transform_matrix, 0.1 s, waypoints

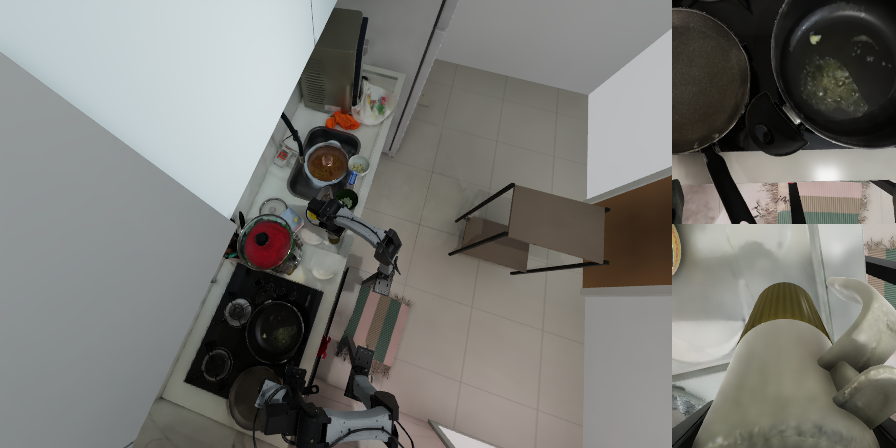R 307 -322 177, -3 1 -100, -98 22 4, 61. L 282 270 315, 47 -1 -88, -2 -100 1, 98. Camera 203 -42 1222, 9 -28 -95, -95 -31 0
right matrix: -0.216 -0.976 -0.034 0.307 -0.976 0.216 0.009 -0.322 -0.002 0.035 -0.999 0.177; gripper: 0.061
left matrix: 0.880 -0.017 0.475 0.282 -0.012 -1.000 -0.014 0.270 0.475 0.007 -0.880 0.315; gripper: 0.098

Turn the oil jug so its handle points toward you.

right matrix: -0.597 -0.802 0.004 0.311 -0.802 0.597 0.004 -0.302 -0.005 -0.001 -1.000 0.185; gripper: 0.045
